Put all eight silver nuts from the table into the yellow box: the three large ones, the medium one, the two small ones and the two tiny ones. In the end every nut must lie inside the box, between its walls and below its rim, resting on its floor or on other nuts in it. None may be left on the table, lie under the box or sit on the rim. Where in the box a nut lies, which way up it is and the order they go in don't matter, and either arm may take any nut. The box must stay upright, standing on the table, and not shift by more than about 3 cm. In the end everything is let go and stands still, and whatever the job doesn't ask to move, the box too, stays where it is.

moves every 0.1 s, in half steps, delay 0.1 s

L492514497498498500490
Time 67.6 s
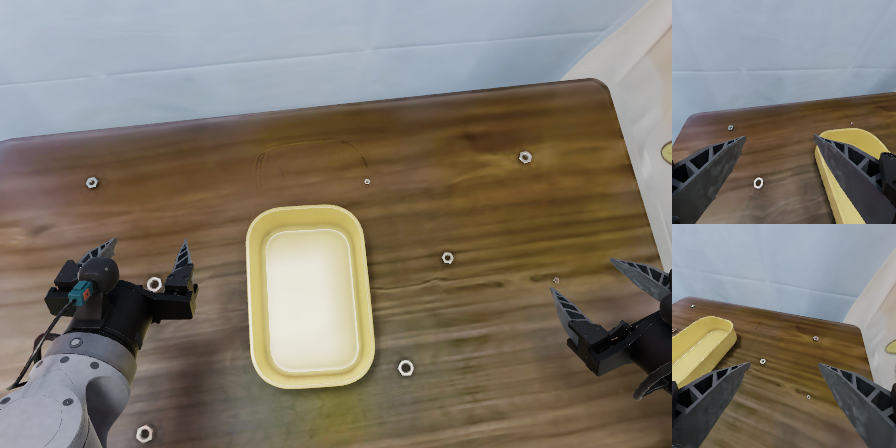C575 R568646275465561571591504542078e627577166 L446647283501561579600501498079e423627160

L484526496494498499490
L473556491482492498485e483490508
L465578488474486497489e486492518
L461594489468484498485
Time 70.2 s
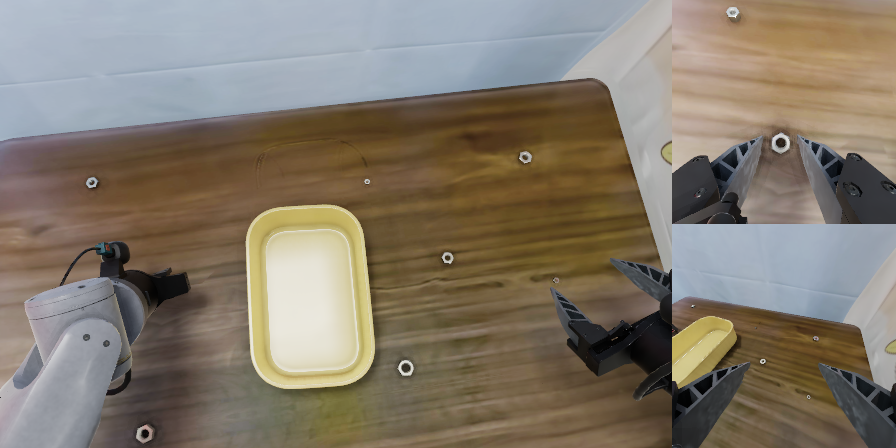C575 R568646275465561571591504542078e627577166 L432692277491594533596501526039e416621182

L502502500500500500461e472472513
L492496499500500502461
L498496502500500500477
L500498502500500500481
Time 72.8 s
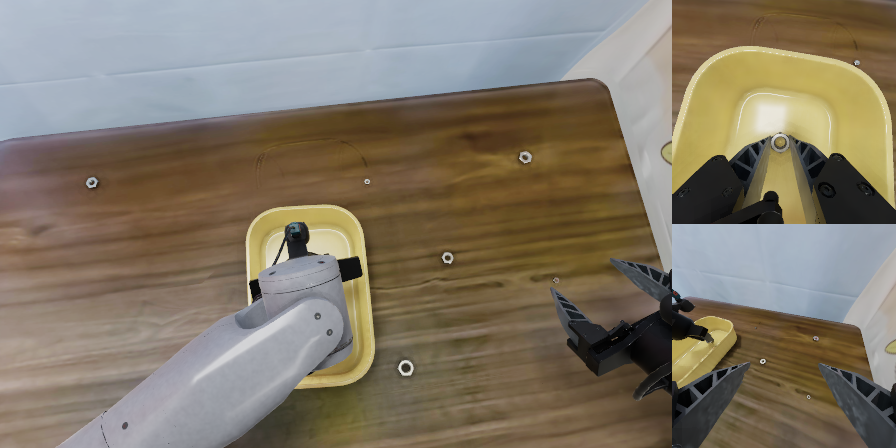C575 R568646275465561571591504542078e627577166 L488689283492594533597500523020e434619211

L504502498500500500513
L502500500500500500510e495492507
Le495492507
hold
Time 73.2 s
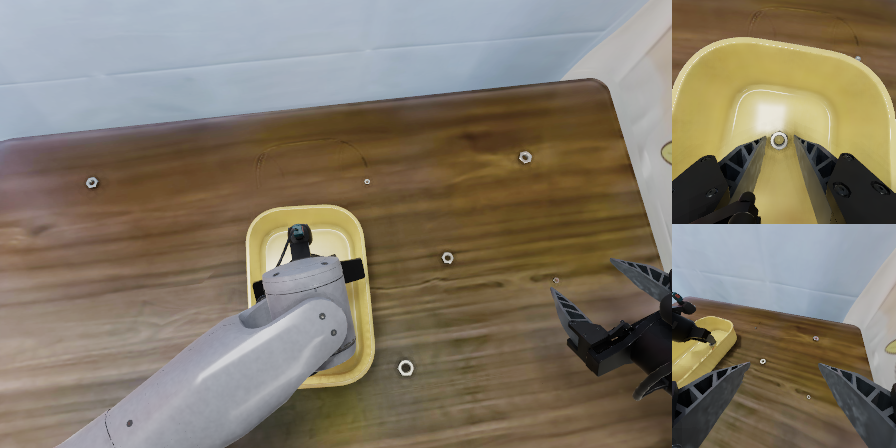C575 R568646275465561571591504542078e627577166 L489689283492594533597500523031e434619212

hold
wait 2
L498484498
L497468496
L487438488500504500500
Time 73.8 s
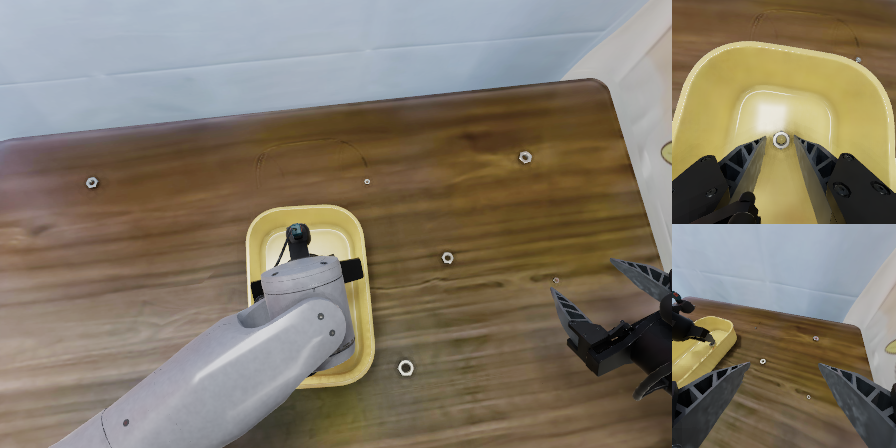C575 R568646275465561571591504542078e627577166 L488687282492594532597500523031e431617211

L477418477
L454416460500508498500
L439426440498510498500e407442473
L418452426496510502500e397432455
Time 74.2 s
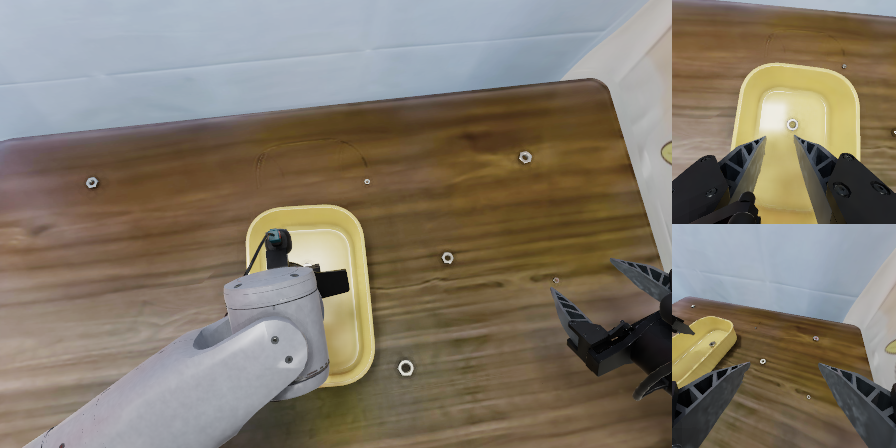C575 R568646275465561571591504542078e627577166 L481671273495595530598499518031e420611206

L409470421498512504500
L406492410496512502500
L409506406492514499500
L405520406492512501500
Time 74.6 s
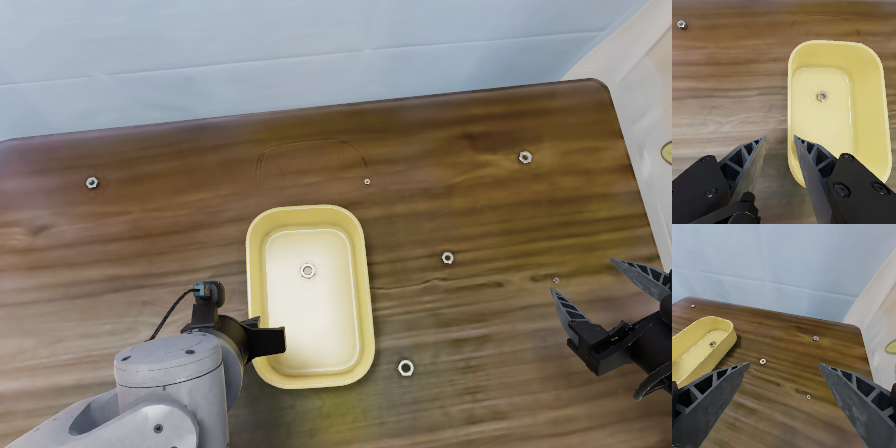C575 R568646275465561571591504542078e627577166 L465668258498596529600500509031e404600194

L404528408494512503500
L410540409492512501506
L414546409492510501506
L425546420492508503500
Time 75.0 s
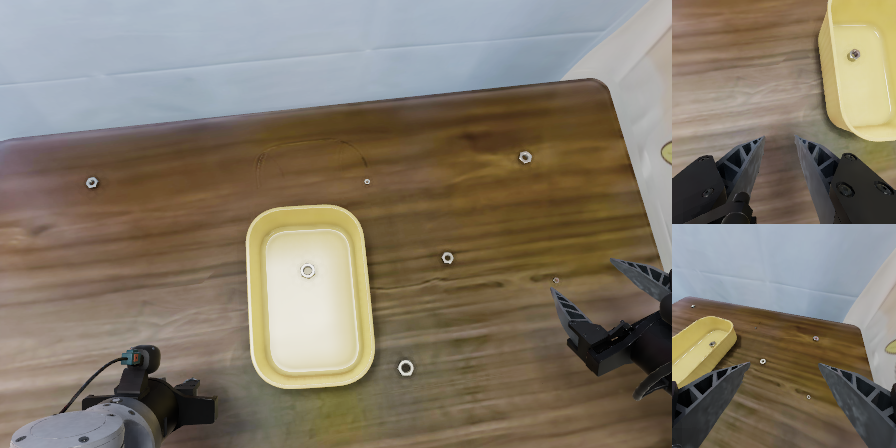C575 R568646275465561571591504542078e627577166 L445675239501597525600499498036e393585174

L438544428492508503500
L452540448494506501500
L461538457494504501500
L477528475
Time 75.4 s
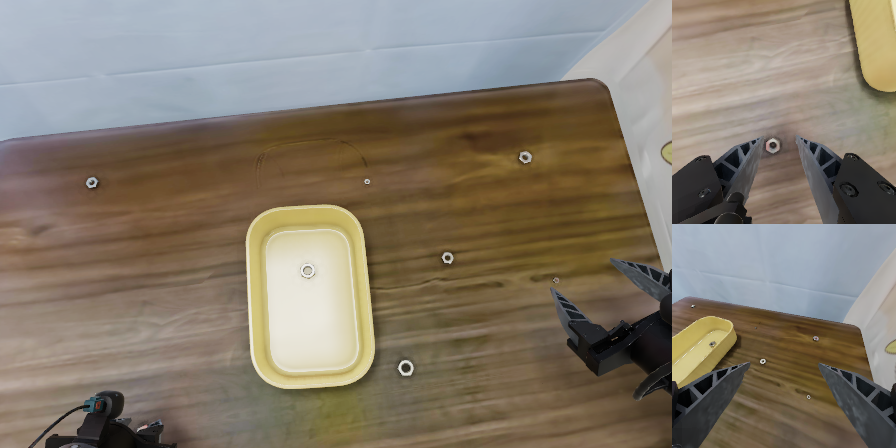C575 R568646275465561571591504542078e627577166 L435683228501598522600500492037e391577166

L488520484
L497510494
L501504494
hold
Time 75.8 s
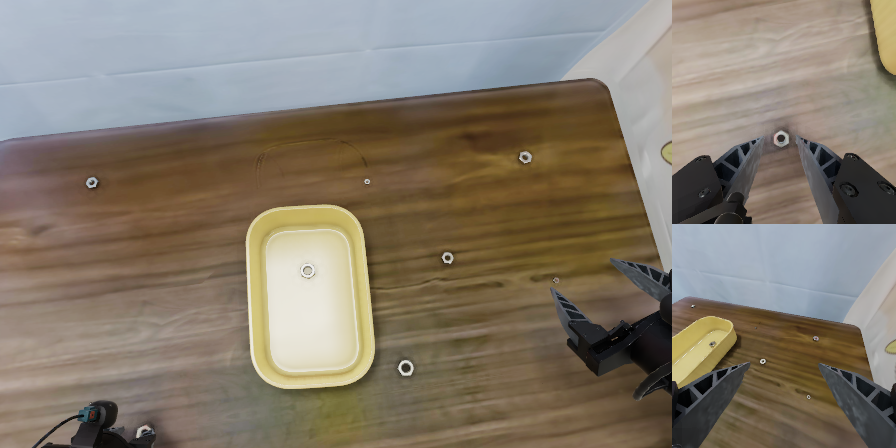C575 R568646275465561571591504542078e627577166 L434685227501598521600501493037e391576165

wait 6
L498510502
L498518502
L500524500
L502526500
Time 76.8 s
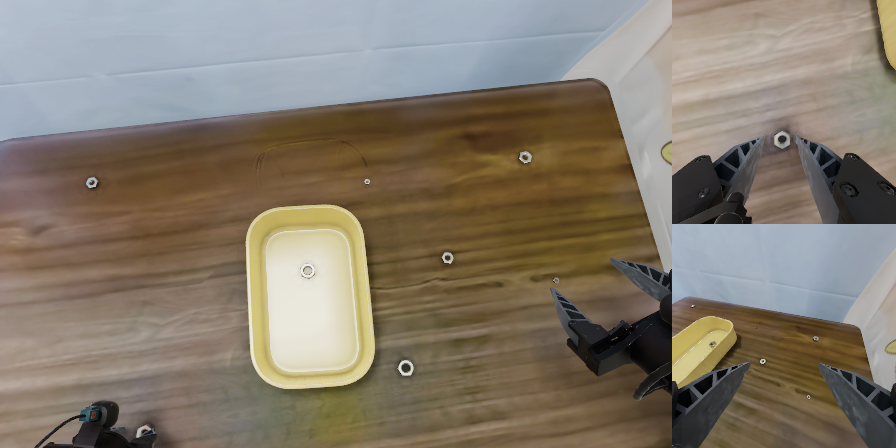C575 R568646275465561571591504542078e627577166 L433688226501598521600501493037e391578166

L502522500500498498500
L502518500
L500514500
L502510500
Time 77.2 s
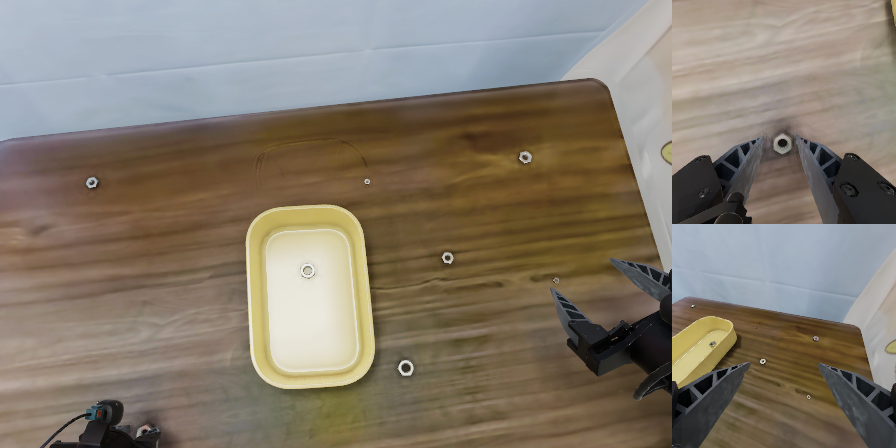C575 R568646275465561571591504542078e627577166 L433692226501598521600500493037e392580167

L502504500500498500464
L502500500500498500464
L502498500498500500479
L502500500500500500481
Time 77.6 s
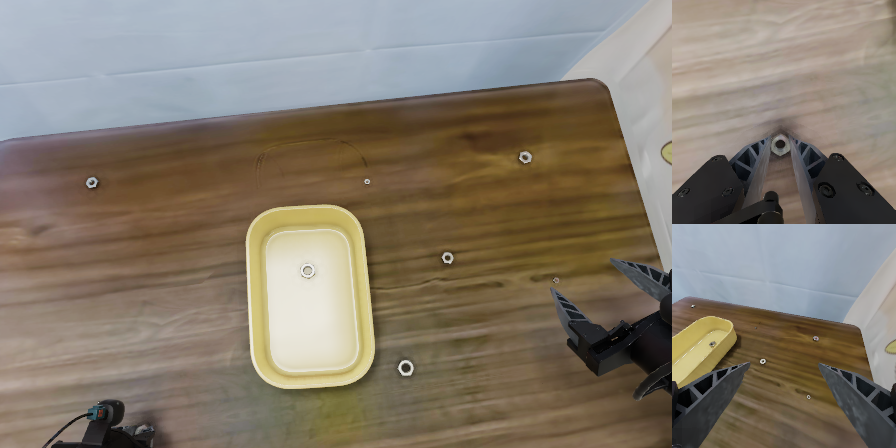C575 R568646275465561571591504542078e627577166 L433692226501598521600500494020e392580167

L502500504500500500481
L502500502500500500481
hold
hold
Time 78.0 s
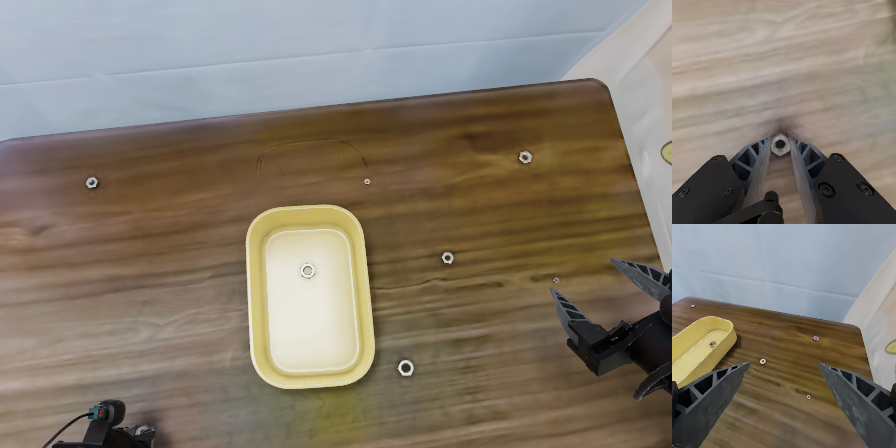C575 R568646275465561571591504542078e627577166 L433692226501598521600500494020e392580167

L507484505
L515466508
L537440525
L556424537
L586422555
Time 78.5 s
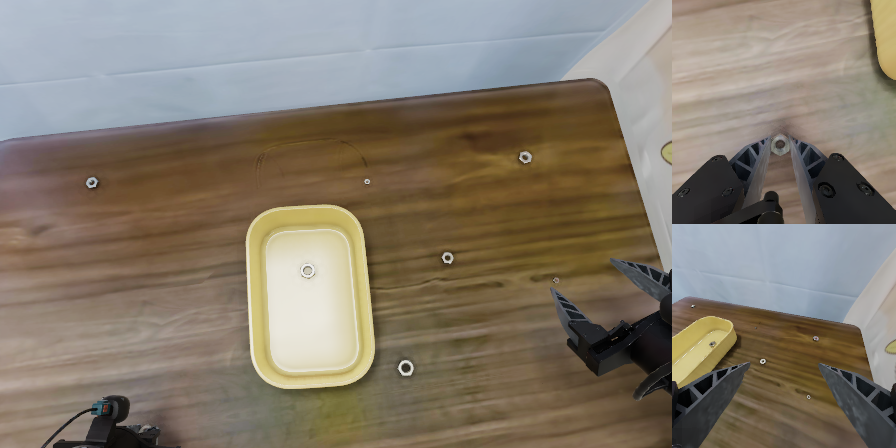C575 R568646275465561571591504542078e627577166 L440682229500598519600501495010e393583170

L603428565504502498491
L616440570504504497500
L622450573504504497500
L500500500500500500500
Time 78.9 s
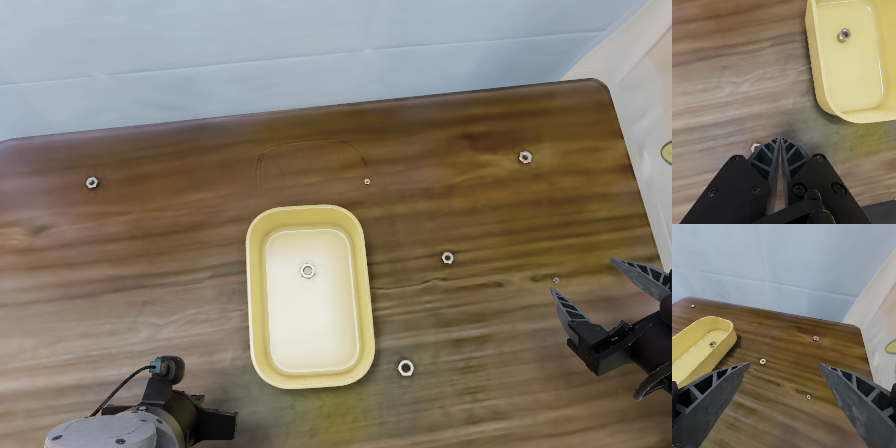C575 R568646275465561571591504542078e627577166 L458671240500598520600501495000e395591180

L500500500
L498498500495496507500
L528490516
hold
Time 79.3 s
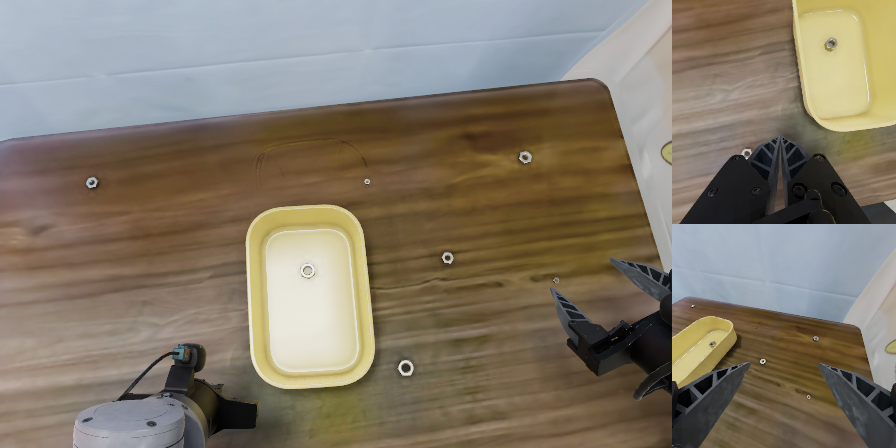C575 R568646275465561571591504542078e627577166 L461671241499598519600502495000e398595184

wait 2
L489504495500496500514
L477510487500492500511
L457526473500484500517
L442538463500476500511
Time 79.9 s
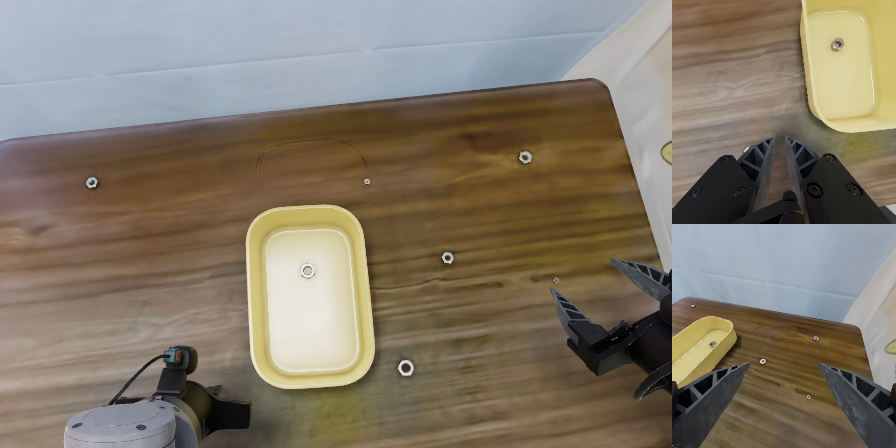C575 R568646275465561571591504542078e627577166 L458672240499598520600501500013e397594182

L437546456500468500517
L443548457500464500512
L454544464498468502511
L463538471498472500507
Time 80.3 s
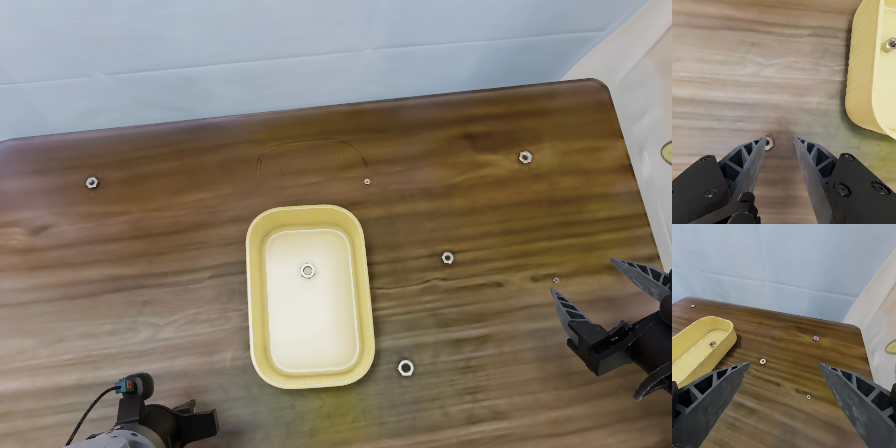C575 R568646275465561571591504542078e627577166 L446681233494598521597500526034e394589173

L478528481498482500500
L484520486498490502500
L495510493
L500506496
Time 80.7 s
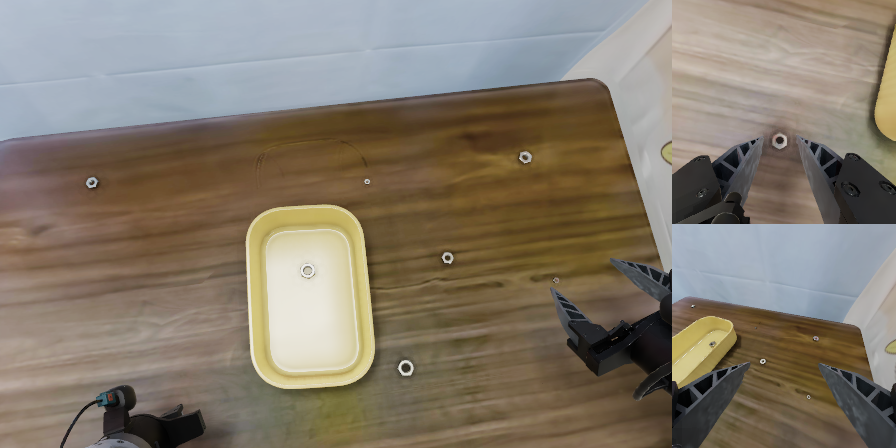C575 R568646275465561571591504542078e627577166 L443685231492598520594500535038e394588172

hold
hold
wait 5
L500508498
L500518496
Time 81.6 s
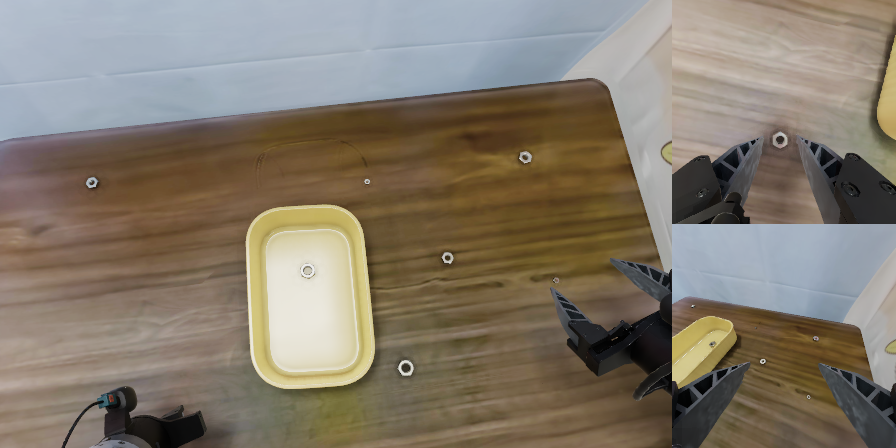C575 R568646275465561571591504542078e627577166 L443686231493598520594500535038e394589172

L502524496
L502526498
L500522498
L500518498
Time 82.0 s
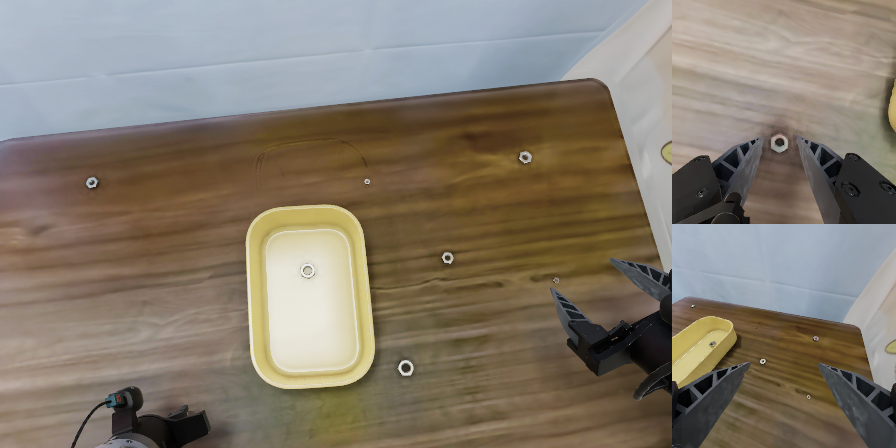C575 R568646275465561571591504542078e627577166 L443691230493598520594500535038e395591172

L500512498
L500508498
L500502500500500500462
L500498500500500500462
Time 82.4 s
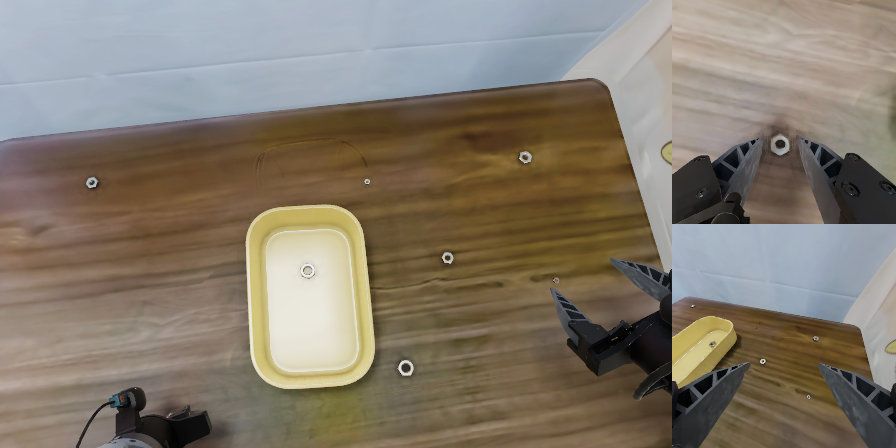C575 R568646275465561571591504542078e627577166 L443693230493598520594500535023e395592173

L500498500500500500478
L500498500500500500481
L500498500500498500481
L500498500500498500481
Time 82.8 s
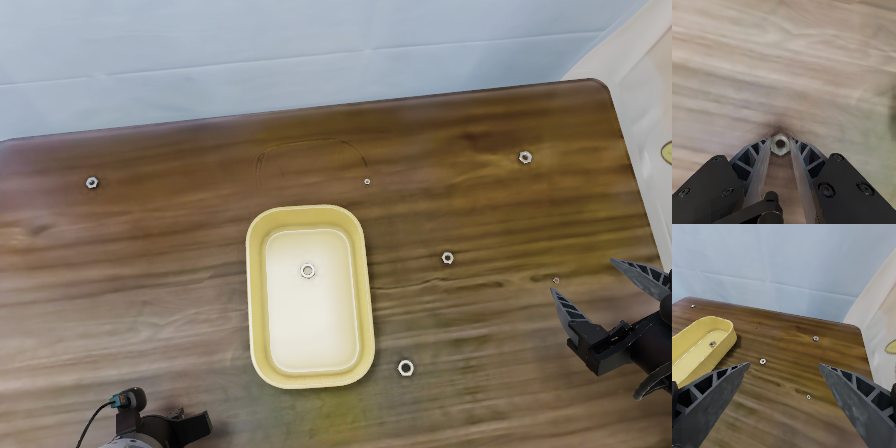C575 R568646275465561571591504542078e627577166 L443692230492598520594500535020e395592173

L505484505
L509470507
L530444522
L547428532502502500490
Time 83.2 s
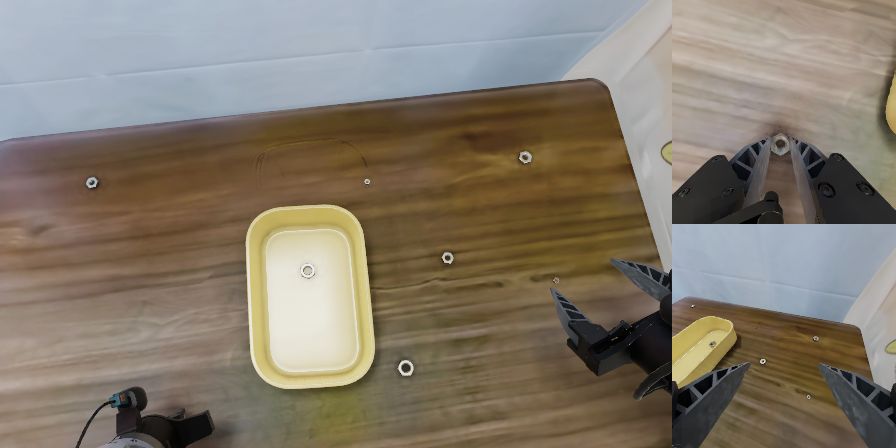C575 R568646275465561571591504542078e627577166 L445687231491598518593502536020e396593175

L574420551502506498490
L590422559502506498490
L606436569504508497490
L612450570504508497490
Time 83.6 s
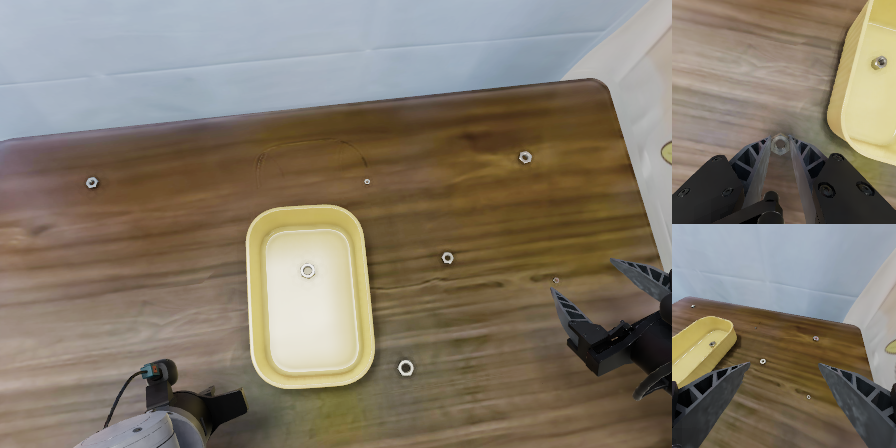C575 R568646275465561571591504542078e627577166 L459674239492598518594502533016e400598184

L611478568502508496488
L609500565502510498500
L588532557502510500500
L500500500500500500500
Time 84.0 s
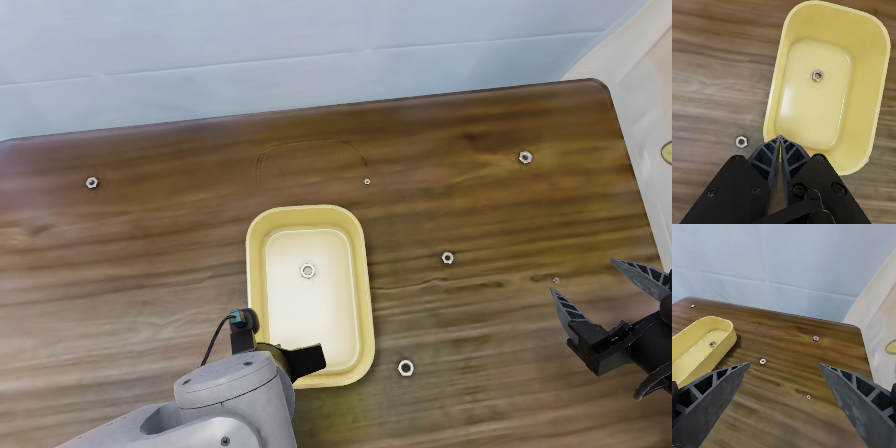C575 R568646275465561571591504542078e627577166 L480671252494598520596500528000e412605204

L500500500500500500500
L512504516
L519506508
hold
